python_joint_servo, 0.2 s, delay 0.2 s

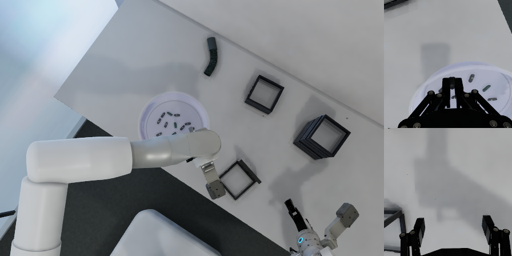R joints 52 54 -54 -105 143 27 -73, 469 -225 97, 36 12 -93, -30 -92 -24, 72. L joints -106 22 122 -79 -23 15 -68, 464 109 85, 0 0 -100, -83 56 0, 6. Camera 397 95 1158, 11 7 -99, 53 -85 0
right.servo_j([0.902, 0.937, -0.941, -1.832, 2.493, 0.473, -1.271])
right.gripper.move(0.072)
left.servo_j([-1.850, 0.386, 2.130, -1.379, -0.400, 0.255, -1.181])
left.gripper.move(0.006)

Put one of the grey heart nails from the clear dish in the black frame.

left.servo_j([-1.911, 0.297, 2.197, -1.386, -0.377, 0.014, -1.152])
left.gripper.move(0.003)
